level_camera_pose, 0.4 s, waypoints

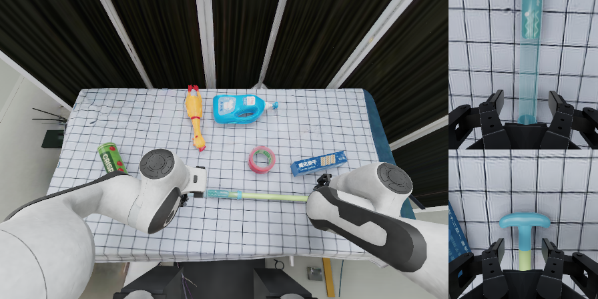R 354 701 86, 0 100 0, -5 0 -100, 50. L -132 690 112, 0 100 0, -4 0 -100, 58. Camera 753, 1 93 36, 100 -1 0
R589675272500600500495500400050 L467673278500600500496500400058

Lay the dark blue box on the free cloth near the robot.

R592658285500600500512500401085 L438649287500600500531500405085
